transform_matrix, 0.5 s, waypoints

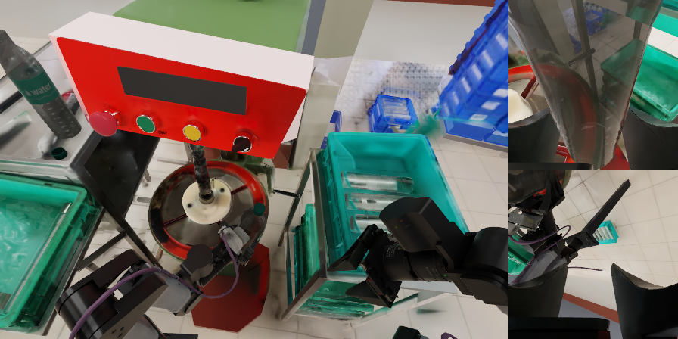R 111 -117 293, 26 41 -88, -60 -65 -48, 55. L 287 75 103, 73 -68 -4, -68 -72 -16, 65. Camera -48 70 805, 64 -1 -77, 2 -100 3
right matrix: 0.760 -0.596 0.258 0.111 -0.645 -0.646 0.409 -0.117 -0.077 -0.477 -0.875 0.293; gripper: 0.055
left matrix: -0.081 -0.677 0.732 0.287 -0.147 -0.718 -0.680 0.075 0.986 -0.163 -0.041 0.103; gripper: 0.065

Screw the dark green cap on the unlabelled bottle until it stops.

right matrix: 0.815 -0.530 0.233 0.107 -0.577 -0.717 0.390 -0.116 -0.040 -0.453 -0.891 0.279; gripper: 0.056
left matrix: -0.121 -0.620 0.776 0.310 -0.034 -0.778 -0.627 0.112 0.992 -0.103 0.073 0.150; gripper: 0.025
